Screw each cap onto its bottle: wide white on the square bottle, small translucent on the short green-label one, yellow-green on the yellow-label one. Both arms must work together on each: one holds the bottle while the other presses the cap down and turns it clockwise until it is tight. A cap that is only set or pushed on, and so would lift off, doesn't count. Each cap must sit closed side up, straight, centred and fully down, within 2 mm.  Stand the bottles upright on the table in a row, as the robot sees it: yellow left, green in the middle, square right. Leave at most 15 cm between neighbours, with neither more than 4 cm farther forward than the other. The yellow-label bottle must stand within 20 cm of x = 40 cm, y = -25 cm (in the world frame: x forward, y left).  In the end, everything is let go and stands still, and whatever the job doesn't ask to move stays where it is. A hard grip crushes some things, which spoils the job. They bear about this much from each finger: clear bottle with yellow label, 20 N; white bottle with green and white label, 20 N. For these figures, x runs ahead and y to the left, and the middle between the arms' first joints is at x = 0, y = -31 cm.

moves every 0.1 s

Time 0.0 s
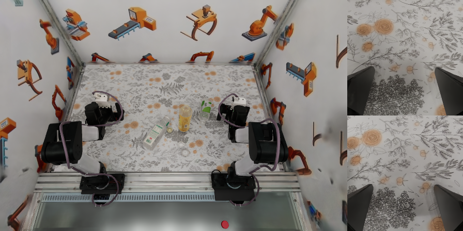C561 R575730385513545588599497487096 L418728387513543589599489491096

R496486497503494495500 L509494489500507504500
R491471495505488490500 L517488478500513509500
R492472495505489491500 L516487479500513508500
R488466495506486489494 L522484475500517510500
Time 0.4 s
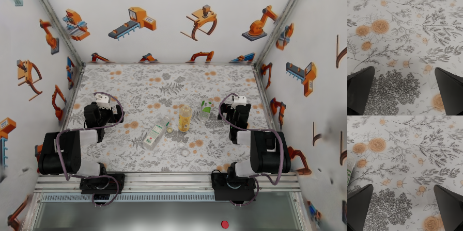C561 R574722385511539591599491492095 L420724384516542589599495485096

R485469491505483487494 L526489470498520512500
R486478491502485489500 L523494472497517510500
R485473491504484488500 L524493469497519511500
R483473490503482486500 L525495465495520512500
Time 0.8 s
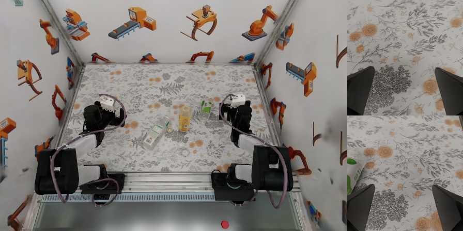C561 R571713382503533594598480504090 L426719377525544586595506470096

R485478492502485489500 L521497470496517510500
R483470493504483488493 L523494469496519511500
R482466494505481486493 L523494466496520512500
R485468497505484489500 L520493473497517510500
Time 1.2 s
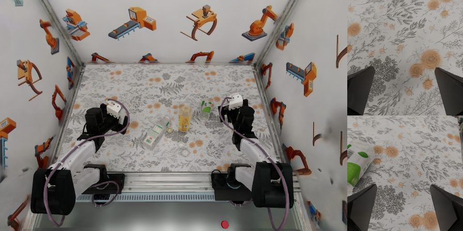C561 R568707379493531595593469517084 L433718368534550580588515454096

R484458498508483488500 L521485473499519510500
R483455497508481486500 L523482472498520512500
R486462497507484489500 L520482477499517509500
R484457497508483488494 L520480475500518510500
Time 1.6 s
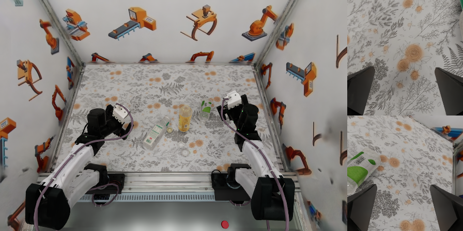C561 R564697377482527595586457528082 L440713360542554573576522439096

R483457495508482486494 L519483471499518512500
R487463495507485489500 L516485475500515511500
R486456494509484488500 L516481474501516512500
R486455493509482486500 L514482472500516513500
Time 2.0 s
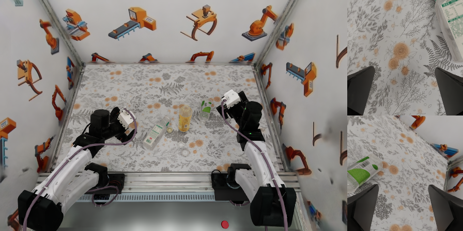C561 R560689376472524593576447537078 L447710352549559564562528427096

R488461494507485489500 L511484477500513511500
R487457492509484488494 L513484477501514511500
R485456490508482486494 L515486475501515513500
R488463491507485489500 L512487480501512511500
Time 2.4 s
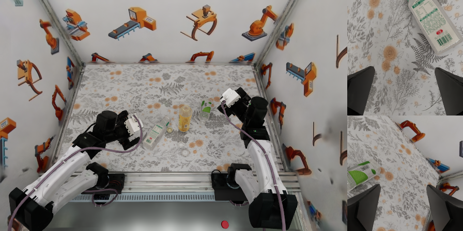C561 R558679374461523589564437543073 L454707344554565554544533417096

R486457490509483488500 L515487483501513511500
R484458488509482486500 L516491484501513513500
R487464490507485489500 L514491487502511511500
R486460489508483488494 L517495488501513512495
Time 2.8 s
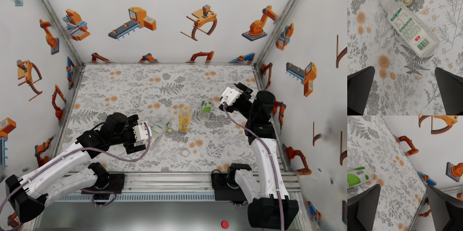C561 R555668373452521585550427546071 L461705338555571545527536411095

R485461488507482487494 L518497489501514513495
R487469490506485489500 L516493493502511510500
R485466489507483488500 L522495493503514510500
R484466487506482487500 L524498494503515511500
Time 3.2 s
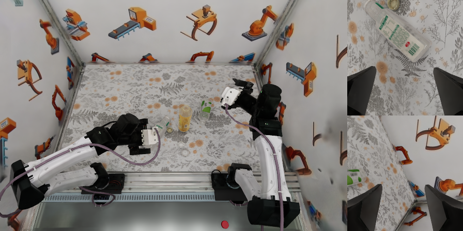C561 R552658371443521579534419547067 L468707335552577537510538408092

R488471489505485490500 L520498496503513509500
R491480490504489493500 L524499496503515510493
R494496491501493497500 L528499496503516510493
R495497493500495499500 L538502494502521513492
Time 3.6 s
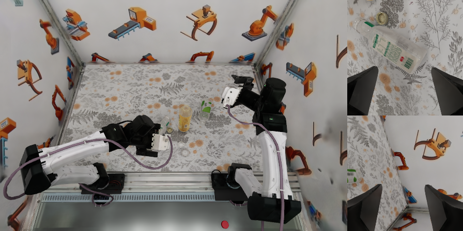C561 R550654369438524575525415547067 L477709333548583528490538408084

R497494495501497499500 L540504493502522514500
R497493495 L538505494502522514494
R498493496 L537505493502523514500
R498492496 L536506492501523515494
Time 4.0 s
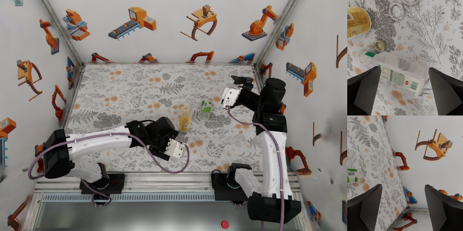C561 R550654369437524574524415548067 L492713331542589518465535413076

R498492496 L536507491501524516500
R498492496 L535508490501524516495
R498492496 L532509490500525517500
R498492496 L530511489500525518494
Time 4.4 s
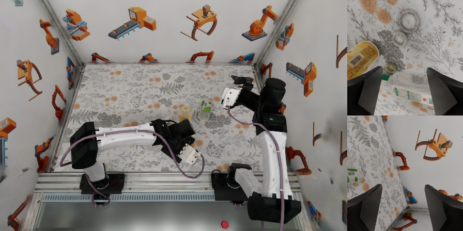C561 R550655369437524574524415548067 L506716329534594511442530424070

R498491496 L528511488499524518495
R498491496 L514508489499518515500
R498492497 L505513489498515515500
R498495498 L499516491497512515500
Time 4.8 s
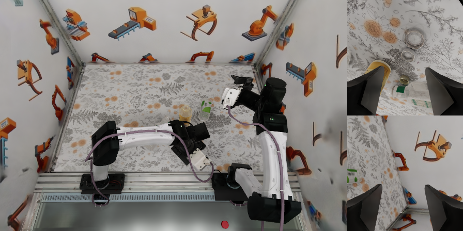C561 R550654369437524574523415548067 L516720328525596507427524435066

R499495498 L501517492497510514500
R499495498 L497518492497508513500
R499495498 L492516492497506511500
R499495498 L491513492497504510500
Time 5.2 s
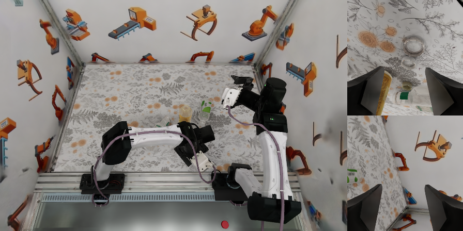C561 R550654369437524574523415548067 L517725327518598504422517439066

R499495498 L492512493497503509500
R499495498 L493511494497503508500
R499497499 L492511494498503508500
R499498499 L492510493498503508500
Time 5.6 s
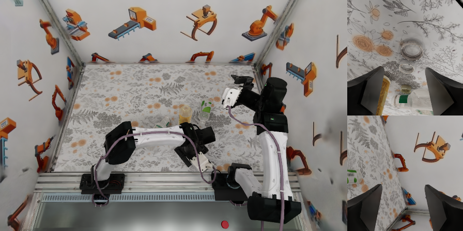C561 R550653368436524573523415547067 L517728327515599504422514440066

L493510494498503508500
L493507494498502507500
L493504494498502506500
L493502494498502506500
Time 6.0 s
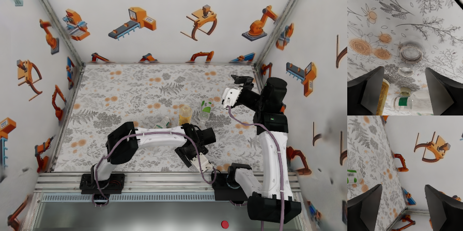C561 R550653368436524573523415547067 L517730327514599503421513440066

L493501494498502506500
L492501494498502506500
L491502494498502506500
L491503494498502506500
L491503494498502506500
L491503494498502506500
L491503494498502506500
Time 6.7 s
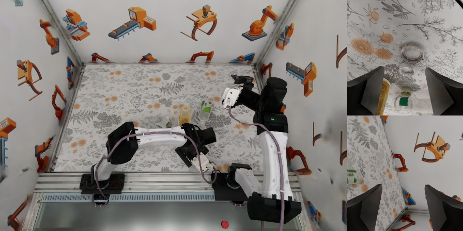C561 R550653368436524573523415547067 L517730327514599503421513440066

L491503494498502506500
L492502494498502506500
L494501495498502504500
L496500497499501503500
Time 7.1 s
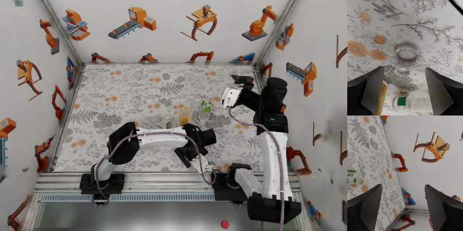C561 R550652368436523573523415547067 L516730326510599502420509441066

L497499498
L498499498
hold
hold
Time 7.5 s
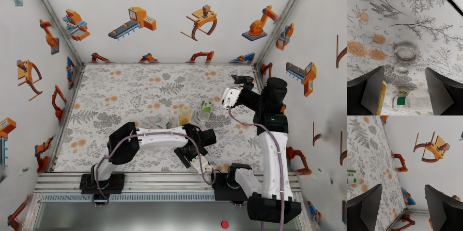C561 R550652368436523573523415547067 L515730326509600502420508441066

hold
hold
hold
hold
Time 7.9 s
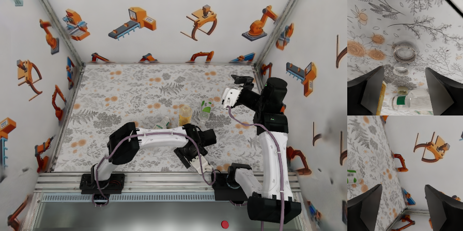C561 R550652368436523573523415547067 L515730325508600501420508441066

hold
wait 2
L502508499499501501500
L502514498499501503500
L502514498499501503500
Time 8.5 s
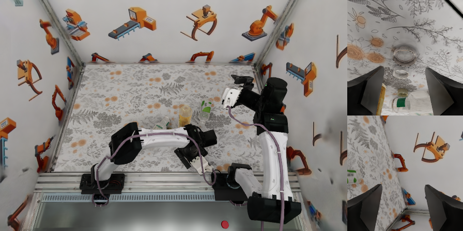C561 R550652368436523573523415547067 L515733325506600501419506441066

L502513498499501503495
L502509499500500502495
L502508500
L500507500500500501500
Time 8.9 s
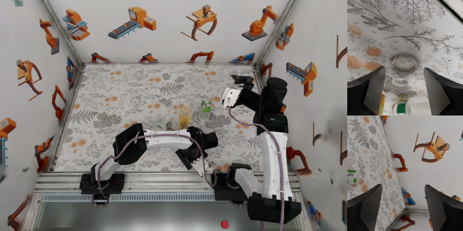C561 R550652368436523573523415547067 L516736325504600500419503442061

L500508500500500501495
L500509500500500502495
L501511501
L501508501
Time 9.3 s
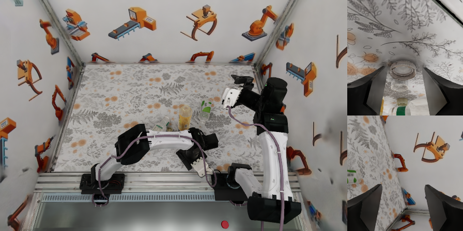C561 R550652368436523573523415547067 L515739324501600500419501442057

L501504501
L502502501
L502502501
L502502501
L502502501
L502502501
L502502501
L502502501
L502502501
L502502501
L502501501
L502502501
L501502501
L501502501
L501502501
L501501501
hold
hold
L501502501
L501502501
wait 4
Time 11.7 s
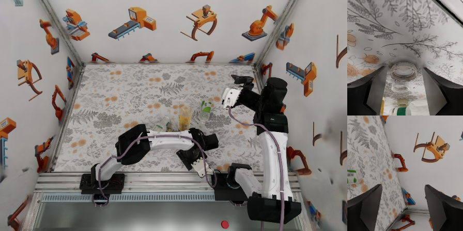C561 R550652368436523573523415547067 L516739324502600500419501442057

hold
hold
hold
L499501500499500501495
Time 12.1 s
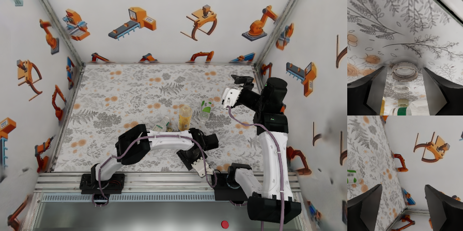C561 R550652368436523573523415547067 L516739325502600500419502442056

L499501500499500501495
L498501500499500501492
L499501500499500501492
L499501500499500501492
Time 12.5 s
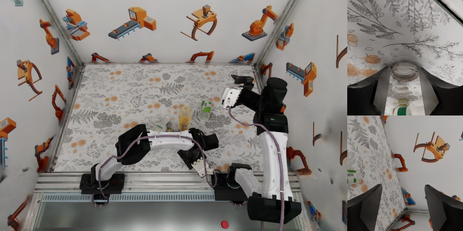C561 R550652368436523573523415547067 L516739325502600500419502442045

L499501500499500501492
L499501500499500501492
L499501500499500501492
L499501500499500501492
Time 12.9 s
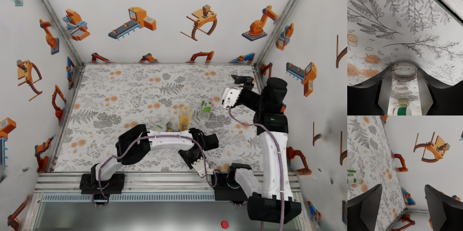C561 R550652368436523573523415547067 L516739325502600501419502442038

L499501499499500501495
L498501499499500501495
L497486500499499500506
L497471500498499499500
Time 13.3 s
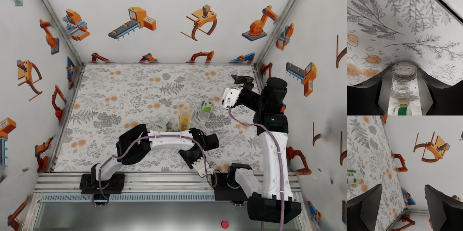C561 R550652368436523573523415547067 L516739325502600501419502442038

L497466500
L494456501496497495500
L490450502494495492500
L485446505492492486500
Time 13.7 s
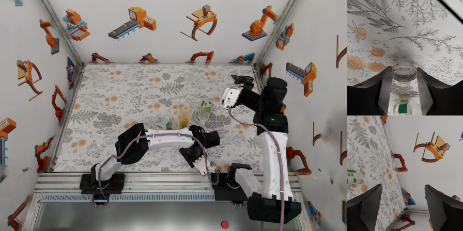C561 R550652368436523573523415547067 L517734325505600497420502440038

L484441509490490480500
L483444509489489477500
L490450509489488474500
L495455507489489473500
